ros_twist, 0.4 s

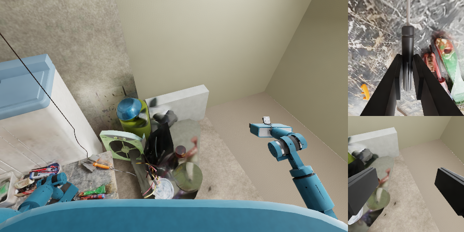R 598 -433 436, 75 -3 -66, -2 -100 3, 72. L 316 603 52, -1 -1 -100, 94 -34 -1, 12. Base. Camera 62 -2 1120, 66 1 -75, 1 -100 -1

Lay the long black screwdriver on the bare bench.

right_twist: {linear: {x: 0.000, y: 0.000, z: 0.000}, angular: {x: 0.00, y: 0.00, z: 0.00}}
right_gripper: {position: 0.072}
left_twist: {linear: {x: 0.014, y: 0.056, z: 0.000}, angular: {x: -0.01, y: 0.00, z: -0.35}}
left_gripper: {position: 0.000}
cmd_vel: {linear: {x: 0.000, y: 0.000}, angular: {z: 0.000}}
